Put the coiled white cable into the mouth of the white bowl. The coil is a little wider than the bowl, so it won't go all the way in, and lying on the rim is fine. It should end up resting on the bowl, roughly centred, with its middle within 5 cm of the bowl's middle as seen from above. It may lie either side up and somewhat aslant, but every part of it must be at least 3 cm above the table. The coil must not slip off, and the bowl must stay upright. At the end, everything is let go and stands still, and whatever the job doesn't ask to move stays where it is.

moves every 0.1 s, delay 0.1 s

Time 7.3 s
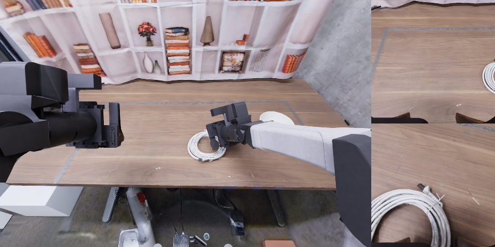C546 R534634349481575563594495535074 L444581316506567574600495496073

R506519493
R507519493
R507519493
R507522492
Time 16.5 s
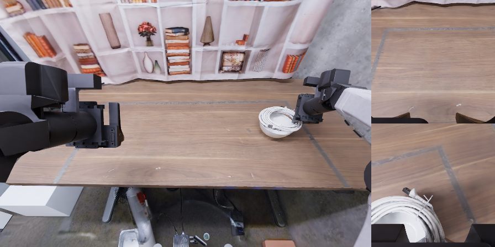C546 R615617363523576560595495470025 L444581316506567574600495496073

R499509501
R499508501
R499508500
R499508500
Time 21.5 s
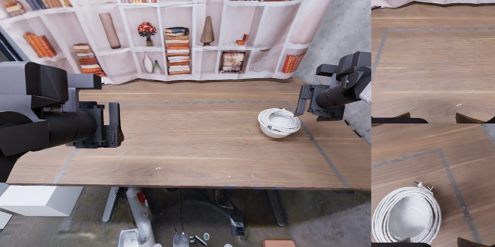C546 R611602354521577560596496471074 L444581316506567574600495496073

R499483494
R499482494
R499482494
R499482494
R499483494
R499483494
R500484496
R500489496
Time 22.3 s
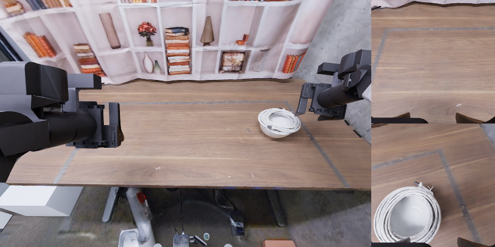C546 R611600353522576561596496472074 L444581316506567574600495496073

R500492497
R500493496
R499493496
R499493496
R499493496
R499493496
R499493497
R499493497
R500495498
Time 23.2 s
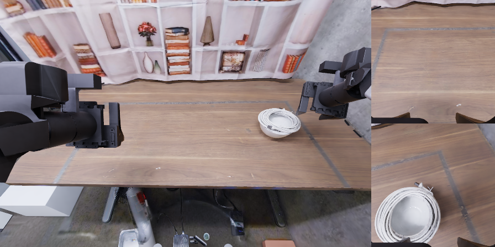C546 R611598353522576561596495472074 L444581316506567574600495496073

R500497499
R500497499
R500497499
R500497499
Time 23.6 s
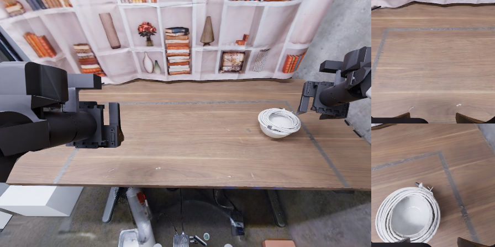C546 R611598353522576561596495472074 L444581316506567574600495496073

R500497499
R500497499
R500497499
R500497499
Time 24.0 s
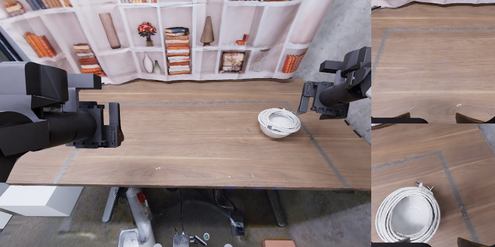C546 R611598353522576561596495472074 L444581316506567574600495496073

R500497499
R500497499
R500497499
R500497499
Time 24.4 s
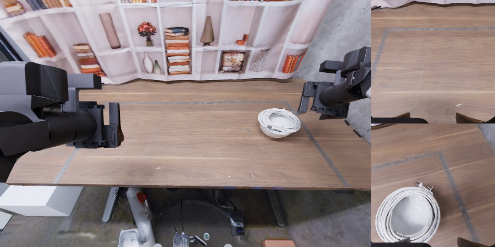C546 R611598353522576561596495472074 L444581316506567574600495496073

R500497499
done
